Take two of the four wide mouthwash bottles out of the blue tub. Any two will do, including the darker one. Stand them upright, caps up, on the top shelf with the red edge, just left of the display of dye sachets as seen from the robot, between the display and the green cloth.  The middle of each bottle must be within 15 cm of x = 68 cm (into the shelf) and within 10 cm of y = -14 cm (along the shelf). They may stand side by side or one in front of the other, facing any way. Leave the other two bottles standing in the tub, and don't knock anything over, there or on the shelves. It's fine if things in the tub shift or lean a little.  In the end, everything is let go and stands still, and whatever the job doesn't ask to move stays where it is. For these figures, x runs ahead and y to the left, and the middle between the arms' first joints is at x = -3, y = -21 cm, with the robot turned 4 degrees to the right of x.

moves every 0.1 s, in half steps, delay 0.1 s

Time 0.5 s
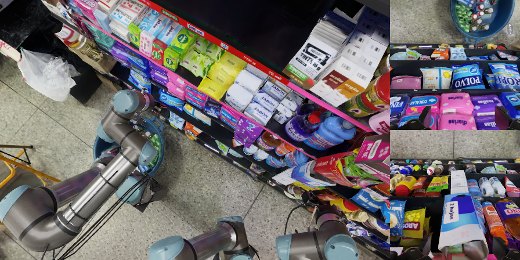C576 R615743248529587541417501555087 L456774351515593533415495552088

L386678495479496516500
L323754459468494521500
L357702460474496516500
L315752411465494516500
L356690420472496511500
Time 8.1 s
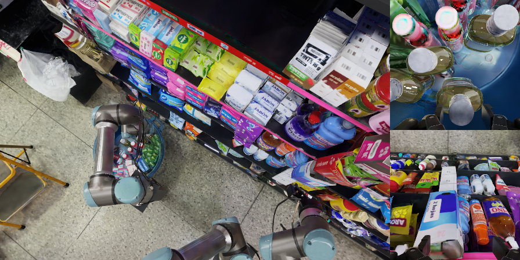C576 R603744254529584546415501553087 L381999382500600500403500525057

R468502517504496498500 L503518501500500500460
R463502519505496498500 L503512501500500500460
R459502521505496498500 L503508501
R457504522505496498500 L503504501499500498460
R455504522505496498500 L501504497499500498465
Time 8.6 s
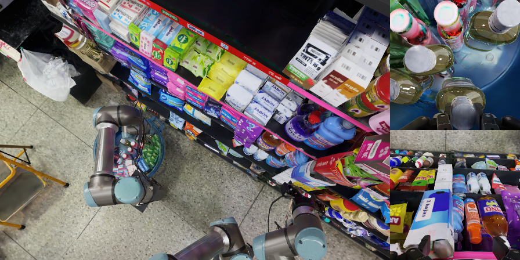C576 R598744257529583548414500551087 L381999383500600500403500524035

R455504522505496498500 L502504495499500498465
R461502520 L502502495500500500465
R461502520504496498500 L500490496
R461502520505496498500 L501478497
R458502519505496498500 L499466498
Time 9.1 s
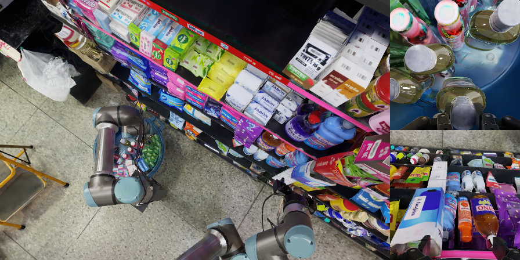C576 R592745260529581551413500550087 L381999382500600500403500524035

R454502521505496498500 L499454507
R454502521505496498500 L498448514
R453504521505496498500 L499446513
R454504521505496498500 L499446512
R454504521505496498500 L499444512
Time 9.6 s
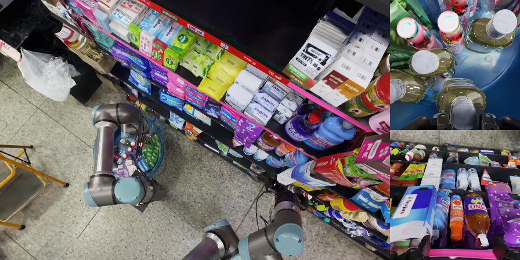C576 R585745263529579554412500548087 L381999382500600500403500524035

R464502517505496498500 L499454512
R462502517505496498500 L498454510
R462502517505494498500 L498454510
R457502517507494497500 L498450510
R455502518508494499500 L498446510
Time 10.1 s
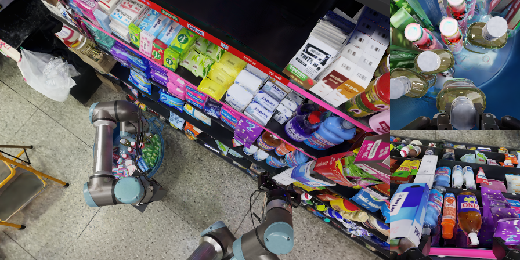C576 R579745266529577556411499546087 L381994382500600500403500524035

R454502519508494499500 L500444509
R454504519508494499500 L500444509
R454504519508494499500 L500444509
R454504519508492499500 L500444509
R463502515505494498500 L500454509
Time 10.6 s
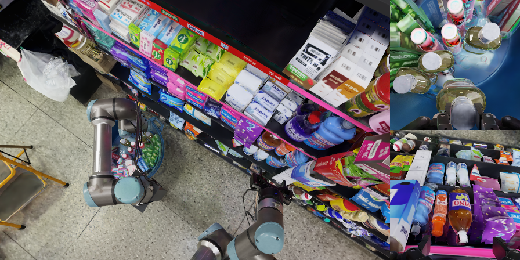C576 R573746269527575560410498543087 L381986382500600500403500524035

R462502513507494497500 L500454509
R460502514507494497500 L499454507
R456502514510492498500 L499450507
R454504514510492498500 L499448507
R452504515510492498500 L499446507
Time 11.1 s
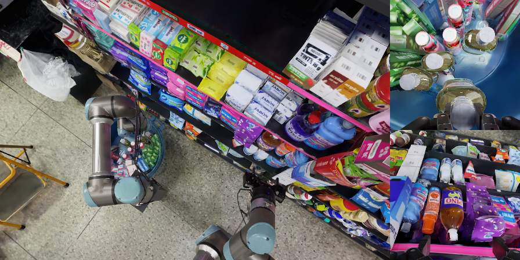C576 R567746271526572564408498540087 L381980383500600500403500524035

R452504515510492498500 L499444507
R452502515510492498500 L499444507
R452502515510490498500 L499444507
R462502513508492499500 L499454507
R461502511508492499500 L499454507
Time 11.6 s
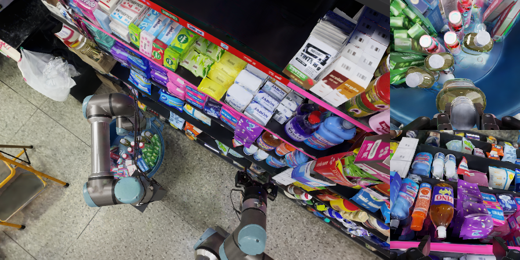C576 R560747273524568569407497536087 L381973383500600500403500524035

R459502512510492498500 L501454506
R457504511510490498500 L501450506
R453504513513490499500 L501448506
R450504512513490499500 L501446506
R450504512513488499500 L501444506
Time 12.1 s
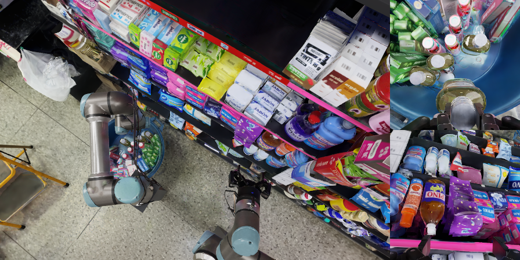C576 R553747275522564573405496531087 L381966383500600500403500524035

R450504512513488499500 L501444506
R458502510510490498500 L501452506
R458502510512490497500 L501452506
R458502508512490497500 L500452504
R456504509513490499500 L500450504
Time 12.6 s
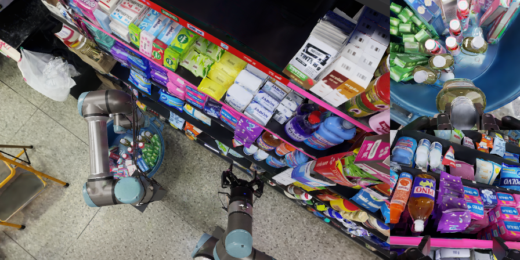C576 R547747277518559578403496525087 L381960383500600500403500524035

R453504508514488498500 L502448504
R458504508513488499500 L502452504
R455504507513488499500 L503452501
R453504508513488499500 L505452496
R455504507513488499500 L506454495
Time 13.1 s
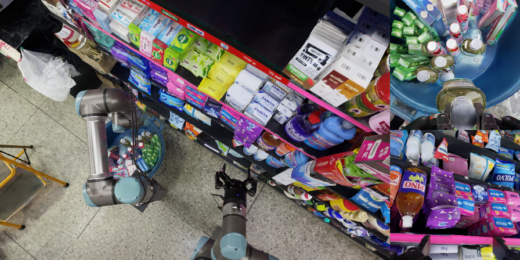C576 R540748278514554583402495520087 L381953383500600500403500524035

R453506508514486498500 L507452490
R452506506514486498500 L508452490
R451506507516484497500 L509452487
R450504505516484497500 L510452484
R450504505517484499500 L512452483
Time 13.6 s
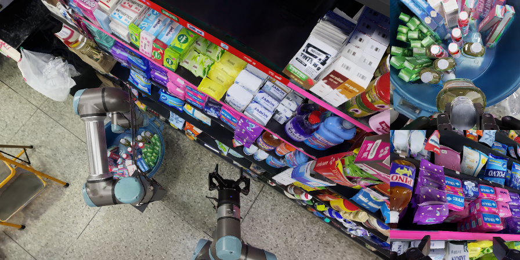C576 R533748279509547588401495512087 L382947380500600500403500524035

R455504503514486498500 L511458486
R455504503514486498500 L511456486
R453504504516484497500 L511456486
R451504503517484499500 L510454484
R449506503519482498500 L510454484
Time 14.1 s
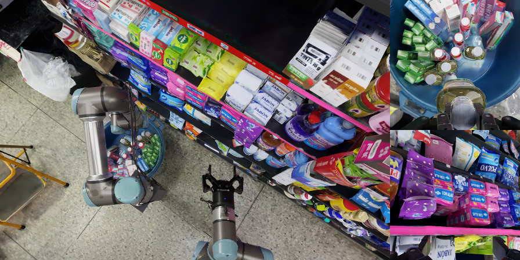C576 R526748280502540592400496504087 L383941377500600500403500524035

R454506501517484499500 L510458484
R453506499517484499500 L510456484
R453504499517484499500 L510456484
R451504498517482499500 L510454484
R449504499519482498500 L512452483
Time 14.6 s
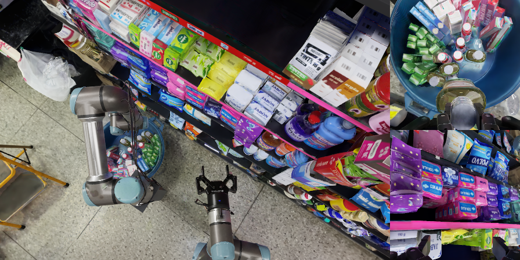C576 R520749280495531595400496496087 L385935374500600500403500524035

R453504499516482497500 L511458486
R453504499516482497500 L511458486
R454504496516482497500 L511458486
R464504499513486499500 L508466490
R466500498513488499500 L507466490
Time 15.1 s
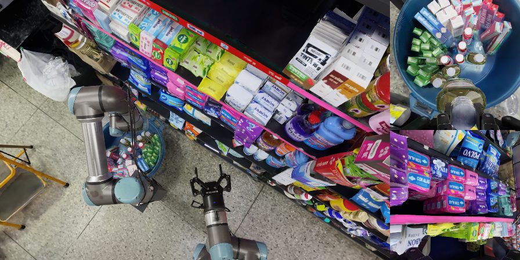C576 R513749280486523596401498486087 L386930371500600500403500524035

R468498497510490498500 L507468490
R472496497508494499500 L506472493
R470490496504496500500 L508468490
R468484497 L509464487
R465478496 L510458484
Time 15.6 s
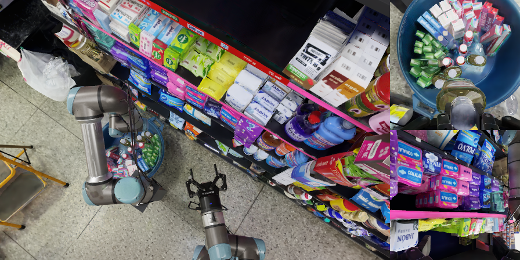C576 R508749279482518597402500482087 L387926369500600500403500524035

R462472498 L512456483
R462470498 L511454482
R459468497 L511452482
R466472498 L510458484
R475480498 L507468490
